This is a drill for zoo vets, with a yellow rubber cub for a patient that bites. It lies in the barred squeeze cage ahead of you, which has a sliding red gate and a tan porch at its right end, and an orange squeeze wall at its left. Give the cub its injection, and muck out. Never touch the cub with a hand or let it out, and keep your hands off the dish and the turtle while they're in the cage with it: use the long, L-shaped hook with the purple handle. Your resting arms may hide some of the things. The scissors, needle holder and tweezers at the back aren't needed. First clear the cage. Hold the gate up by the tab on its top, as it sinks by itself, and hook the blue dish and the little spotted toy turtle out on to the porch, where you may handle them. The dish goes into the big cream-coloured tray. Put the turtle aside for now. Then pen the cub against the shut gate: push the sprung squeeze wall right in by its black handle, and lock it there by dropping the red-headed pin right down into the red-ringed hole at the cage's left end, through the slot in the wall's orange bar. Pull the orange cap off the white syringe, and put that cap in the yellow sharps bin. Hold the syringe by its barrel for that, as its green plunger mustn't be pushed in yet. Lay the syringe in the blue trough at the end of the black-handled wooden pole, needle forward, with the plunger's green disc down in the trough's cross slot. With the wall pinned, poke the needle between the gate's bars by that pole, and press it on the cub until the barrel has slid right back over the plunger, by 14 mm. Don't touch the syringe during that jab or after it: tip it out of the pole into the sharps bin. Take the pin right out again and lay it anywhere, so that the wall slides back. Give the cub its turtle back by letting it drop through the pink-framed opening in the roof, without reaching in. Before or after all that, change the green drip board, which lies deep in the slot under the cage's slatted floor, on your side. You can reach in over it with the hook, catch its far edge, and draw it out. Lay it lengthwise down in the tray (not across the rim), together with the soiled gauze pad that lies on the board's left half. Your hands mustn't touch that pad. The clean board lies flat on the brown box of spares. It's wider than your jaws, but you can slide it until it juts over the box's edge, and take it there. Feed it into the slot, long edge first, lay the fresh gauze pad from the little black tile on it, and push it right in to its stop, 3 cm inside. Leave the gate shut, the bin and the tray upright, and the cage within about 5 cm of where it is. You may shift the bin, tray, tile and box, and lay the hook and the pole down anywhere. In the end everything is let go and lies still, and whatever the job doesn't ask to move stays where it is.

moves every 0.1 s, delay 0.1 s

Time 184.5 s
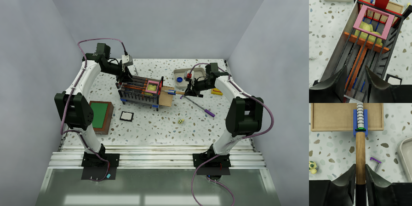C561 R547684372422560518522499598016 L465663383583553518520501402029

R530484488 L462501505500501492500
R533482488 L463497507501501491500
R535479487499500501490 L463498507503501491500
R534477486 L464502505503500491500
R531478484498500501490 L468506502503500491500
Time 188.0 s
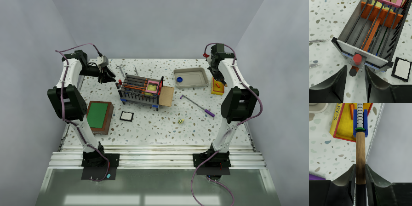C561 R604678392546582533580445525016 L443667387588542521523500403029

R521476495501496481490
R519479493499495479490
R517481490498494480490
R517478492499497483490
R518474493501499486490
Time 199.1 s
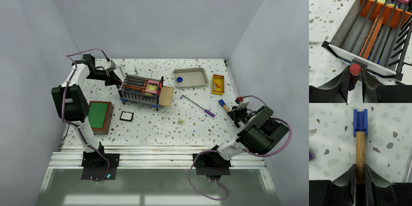C561 R621708352477556580595493532016 L449676388589542520523500403017

R490506499502498507490
R490505499501498508490
R490505499501498508490
R491505499501498508490
R491504499501498507490
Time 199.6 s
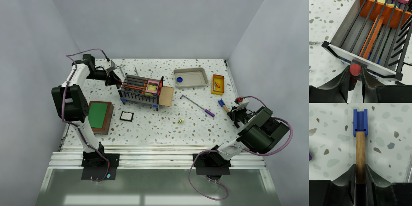C561 R620709352476555580594494532016 L449676388589542520523500403017

R493503499501498506490
R495501499500499504490
R497500499
hold
hold
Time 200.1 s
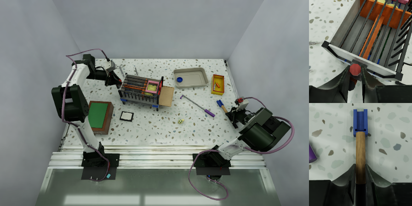C561 R618710352472553580594499534016 L449676388589542520523500403017

hold
hold
R502499501
R502499501
R503499501
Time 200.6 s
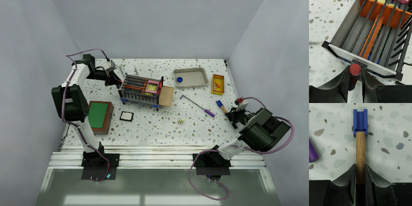C561 R618710352471553580594500534016 L449676388589542520523500403017

R503499501
R503499501
R502499501
R503499501
R503499501
R503499501
R502499501
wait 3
R500500500500500500521 L500492499
R500500500500500499521 L500485499
R500500500500500500520 L499477499
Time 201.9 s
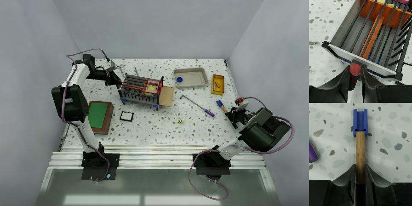C561 R618710352472553580594499534033 L449676388589542520523500403017

L499469500
R501482497 L497455495500499503490
R502463494 L497446489499499505490
R491459495499494498509 L502449478498497510490
R477462498499488497509 L507453467497496516490
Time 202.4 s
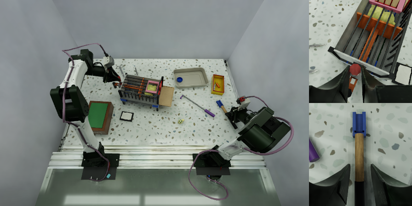C561 R620705352472553580594499534036 L449667388588543520523500403017

R466478497497485499507 L510461464496495517490
R453496495493482502500 L518473461494495519490
R449502494492480501500 L520488461491494521490
R457501495494483500500 L515500469490493519490
R461499496495483498500 L516509471489493520490
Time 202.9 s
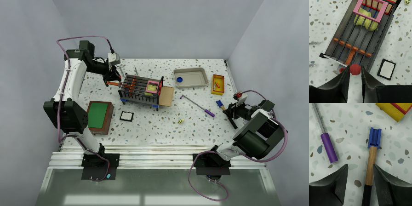C561 R607698353458556571585498552043 L457654374577561520524503403017

R465499496495484497500 L516514473490492520490
R467499496495484496500 L516516475490493519490
R467501497495483496500 L519518475492494519490
R470504496494484497500 L519517479495494519490
R470506497494484497500 L519520479495494520490
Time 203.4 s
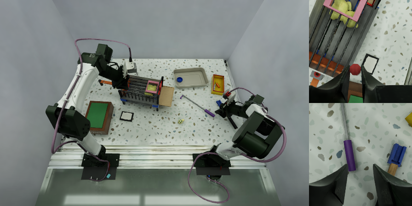C561 R596698353447560559573497568043 L467660362562578512525495403017

R478506496495488498500 L521521480497494520490
R486507494495493499500 L520521482499494519490
R494506493495497500500 L519523483499494519490
R496505494496498500500 L511514492501494514490
R497504495496499500500 L512513493503494513490
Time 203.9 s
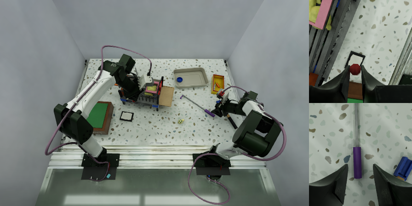C561 R591698354443563553566497575043 L477669352546589504525492403017

R496504495497499501500 L514519491502494514490
R496504495497499501500 L518526485501495517490
R497503497 L516519489502496513490
R497502498 L516522492502495514490
L515525492501493515490
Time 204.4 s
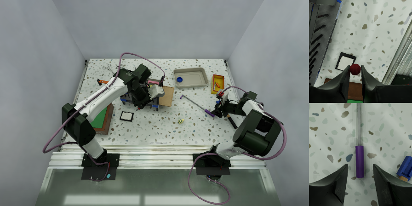C561 R591700352442564551565499576043 L484675343533595503525495403017

L520530488501494517490
L517524490501495514490
L517525492501495514490
L517525494501493514490
L521530492501493516490
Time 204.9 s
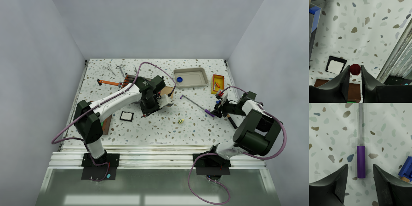C561 R590700352442564550565500576043 L491684336517598500527496404017

L520521495502495513490
L521519495502495512490
L520517497502494512490
L523523495501494514490
L516520496501496513490
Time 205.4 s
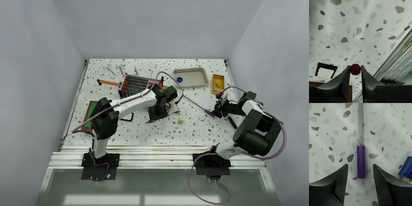C561 R590700352442564550565500576043 L499695331503600497531496405017

L511522494501497512490
L506517498503497510490
L507516501504497508490
L508517501503498508490
L507513501503498506490
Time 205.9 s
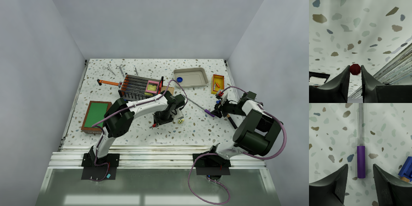C561 R590700352442564550565500576043 L503705328492599494534497406017

L506510504504499504490
L504508506505499503490
L504508507505499502490
L503510506504500502490
L501512506504500503490
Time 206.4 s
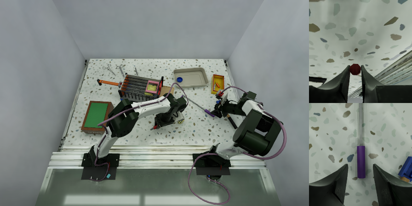C561 R590700352442564550565500576043 L504708327490599493535497406017

L500514505503500504490
L498514504503500504490
L497512503503500504490
L496509503503500504490
L497506504503500504490
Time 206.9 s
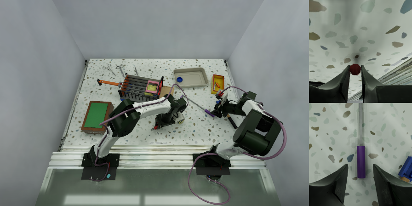C561 R590700352442564550565500576043 L505711327490599493535497406017

L498505504503500504490
L497504504503500504490
L497504504503500504490
L498504503503500504490
L499502502502500503490
hold
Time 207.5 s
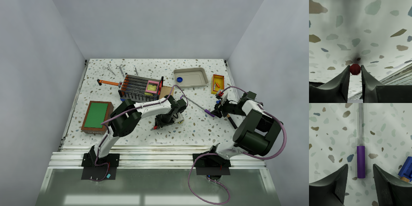C561 R590700352442564550565500576043 L504713328488599495535500406017

L502498502
L502498502
L502498502
L502498502
L502499501
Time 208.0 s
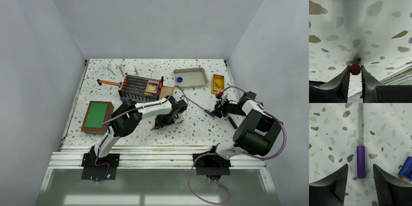C561 R591700352442564550565500576043 L505713328486599496535501406017

L501499501
hold
hold
R499510501 L500500500500500499518
R497519502 L500499500500500500518
R496527503 L499499500500500500517
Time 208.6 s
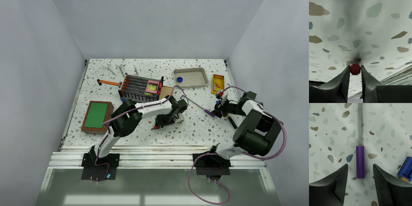C561 R591700354443563552565497576043 L505713328487599496535501406032

R492534499497500502500
R491535496495501503500 L500484500
R492532496495501503500 L500469500
R494526495496501502500 L501465500
R495521494496501502500 L509466501503499493511
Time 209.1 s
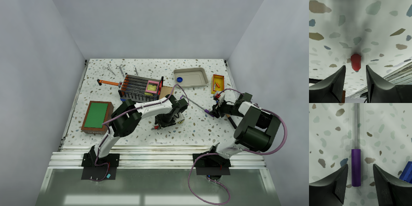C561 R590707356443563552564495576043 L506709329487599497535501406034

R495517492495501502500 L515471501505498488510
R494515491495501503500 L524476502507497482508
R493515490494501503500 L532480503509496478500
R493515489494501503500 L538487504510496475500
R493515489494501503500 L542492503510496474500
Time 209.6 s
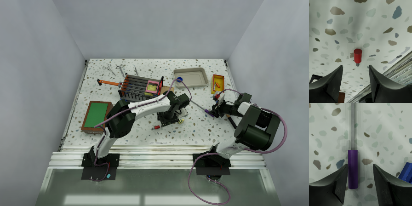C561 R591707356443563553565494576043 L512702331502600505538503408044

R494514490494501503500 L545493504510496473500
R496509494496500502500 L549490506511496471500
R499503498 L549487508511496471500
L546485508510496473500
L542484508509497475500
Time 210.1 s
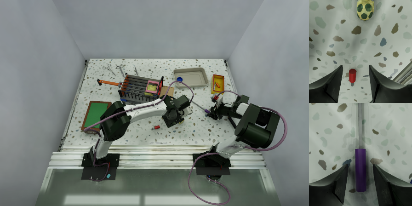C561 R589711354441563550565500576043 L523704333526595516543503410044

L532485505507498481500
L528485504506499483500
L525484503506499485500
L523484502505499486500
L521484501505499486500
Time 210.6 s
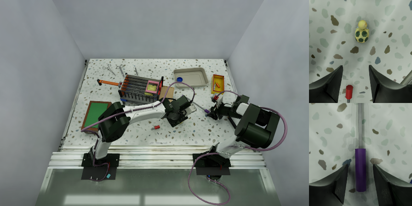C561 R589711354442564550565500576043 L531704335538590522546502411044

L520483501505499487500
L519484501505499487500
L520483502505499487500
L517484501505499489500
L513484501504500490500
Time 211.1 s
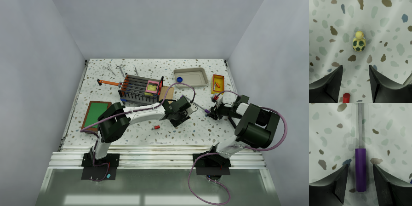C561 R589711354442564550565500576043 L534704335543587524547501412044

L511484500504500492500
L508484499503500493500
L508484500503500493500
L508484499503500493500
L507486500503500494500
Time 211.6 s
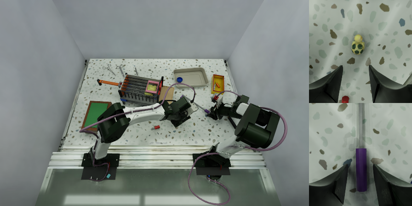C561 R589711353441564550565500576043 L536702335547584526547501412044

L506490500502500496500
L503497501
L500503501
L498504501
L498505500
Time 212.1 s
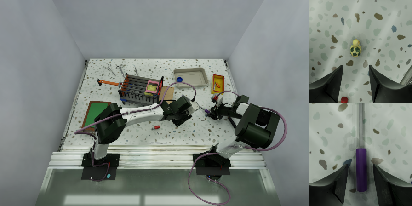C561 R589711353441564550565500576043 L538698335551582528547500412044

L498504500
L498504500
L498504500
L499504500
L498504500
L499504500
L498504500
L499504500
L499504500
L499504500
L499503500
L499502500
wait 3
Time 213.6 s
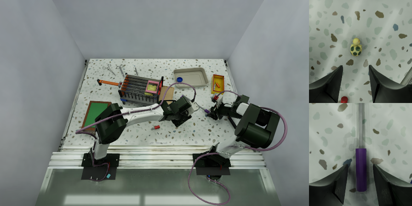C561 R589711354441564550565500576043 L537700335550582527547500412044

R500500500500500500460 L504510502500497499500
R500500500500500500460 L508518504500495499500
R500500500500500500468 L509521504500495499500
R500500500500500500484 L510522504501495499500
R500500500500500500483 L511516504501496498500
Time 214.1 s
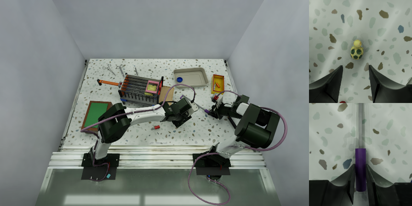C561 R589711354441564550565500576018 L537706336547584528551501414044

R500500500500500500483 L512511504502497496500
L512508502502498496500
L511506502502499496500
L509506502502499497500
L508507502
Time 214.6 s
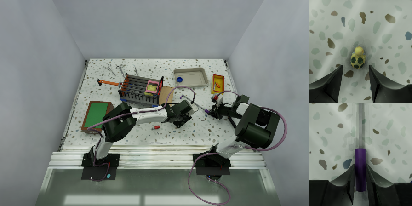C561 R589711354441564550565500576018 L539710337547583530553501415044

L507509502
L507508502
L507504502
L506501501
L505500501
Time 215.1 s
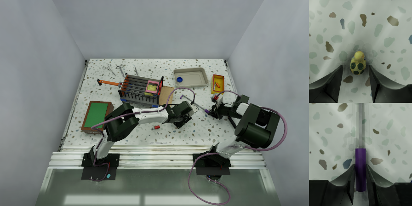C561 R589711354441564550565500576018 L540713338547583530554501416044

L505500501
L505500501
L504500501
L504501500
L503501500
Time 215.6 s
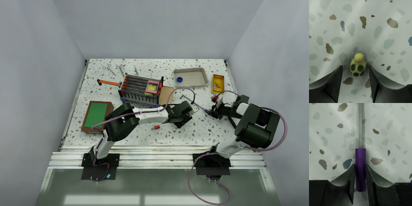C561 R589711354441564550565500576018 L541713338547582531554501416044

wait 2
L499501498
L499501498
L499501498
L498501499
L498501499
L498501499
L498501499
L498501499
L498501499
L498501499499500501460
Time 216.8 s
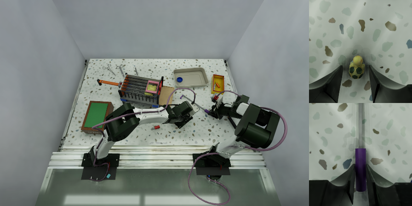C561 R589711354441564550565500576018 L542713338549581532554501416044

L498501499499500501460
L498501499499500501468
L498500500500500501481
L498500500500500501481
L498500500500500501481
L497501500
L497501500
L498501500
L498501500
L498500500
L498500500
L498500500
L498500500
L498501500
L498501500
L498500500
L498500500
L498500500
L498500500
L498501500
L498501500
hold
hold
L498501500
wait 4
L496484502
L495467503499499501490
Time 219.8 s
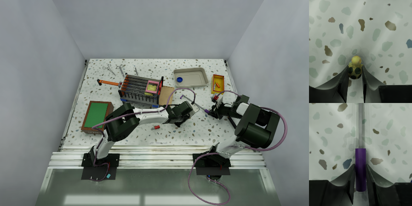C561 R589711354441564550565500576018 L541713338548582531554501416020

L486447507499496500490
L485428513501494497490
L496429517503494492490
L499417521505492488490
L499414518505492487490
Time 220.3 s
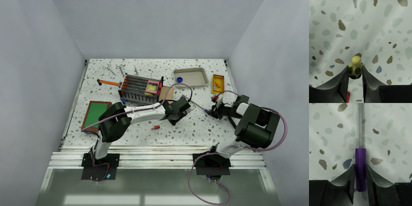C561 R589711354441564550565500576018 L530701338538587531557504418020

L492411514504490487490
L498425513504492487490
L497421513504491486490
L492424519504490487490
L484421526505489487490
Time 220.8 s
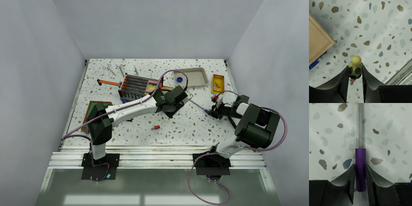C561 R589711354441564550565500576018 L524683340537586534564503423020

L489433525505491487490
L482436532506490487490
L478440536506490488490
L476447540506490489490
L476450543507490489490
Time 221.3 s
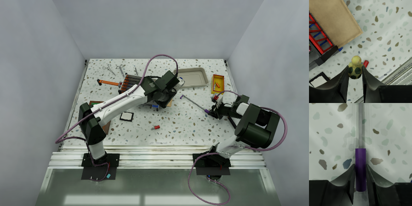C561 R589711354441564550565500576018 L512668348533586539574503432020

L479454540508492489490
L493460527508497489490
L496467531508498490490
L497472537507497490490
L495475546507496490490
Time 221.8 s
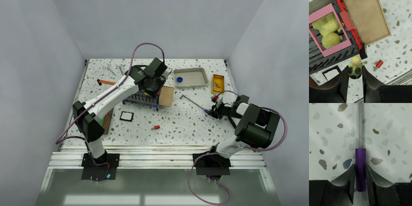C561 R589711354441564550565500576018 L500664359527586543581504442020

L501487549507496491490
L509501543505498493490
L517508534504501493490
L522503532506502492490
L523495530508502490490
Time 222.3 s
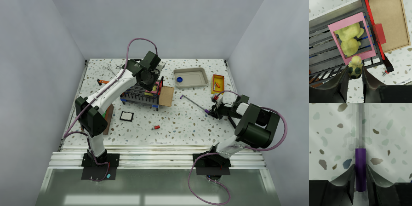C561 R589711354441564550565500576018 L494668369521588543585505448020

L522492528509502489490
L521492526509501489490
L520493523508502489490
L519497521507502490490
L518499519507502491490
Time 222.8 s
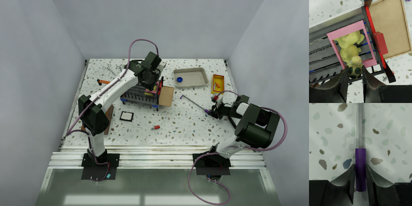C561 R589711354441564550565500576018 L495670371522587544586504448020

L518499519507502491490
L518497519507502491490
L518495518507502491490
L517495517506502491490
L516496516506502492490
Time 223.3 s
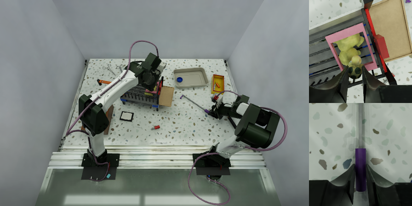C561 R589711354441564550565500576018 L495671372523586545586504448020

L515496515505502492490
L515496515505502492490
L515496515505502492490
L514496514505501493490
L513496513505501494490
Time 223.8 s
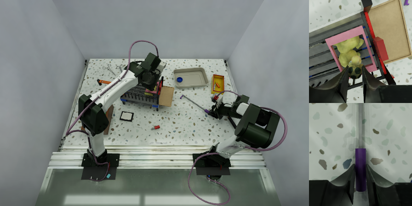C561 R589711354441564550565500576018 L496671373525585546585503448020

L512495511504501495490
L511495510504501495490
L509494509504501496490
L507492508504501496490
L504492505503500497490
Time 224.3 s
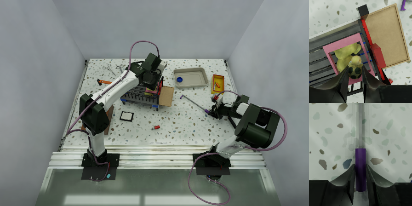C561 R589711354441564550565500576018 L499672375529583548585501447020

L502494503
L500496501
L499496501
L499496500
L499496500
L500497500
L500497499
L500497499
L500497499
L500497499
L500497499
L500497499
R500485500 L500497499500500500522
R500470500 L500497499500500500522
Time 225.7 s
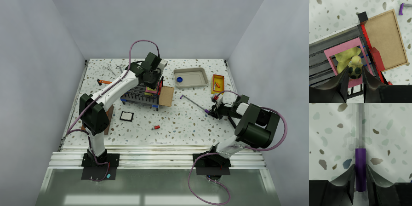C561 R589711353441564550565500576018 L499671376530582549585501447020

R500471500 L500497500500500500520
R498463497501502498490 L500498499
R493464489498504499490
R491467486496505500490
R484459479494509498490 L499486496
